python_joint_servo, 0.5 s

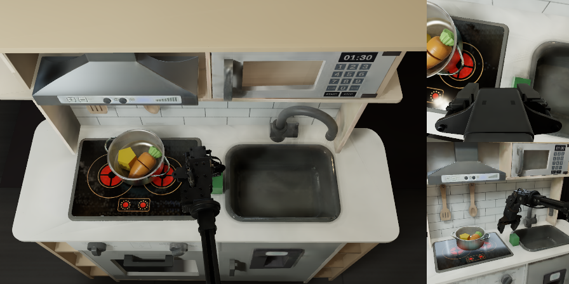R joints 4 -1 7 1 64 -2, 345 29 78, 34 6 -94, 10 -99 -2, 49. Camera 0 2 869, 46 -1 -89, -6 -100 -2
arm.servo_j([0.075, -0.016, 0.115, 0.018, 1.112, -0.035])
arm.gripper.move(0.049)

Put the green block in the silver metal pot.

arm.servo_j([0.011, -0.045, 0.190, -0.025, 1.073, 0.050])
arm.gripper.move(0.050)
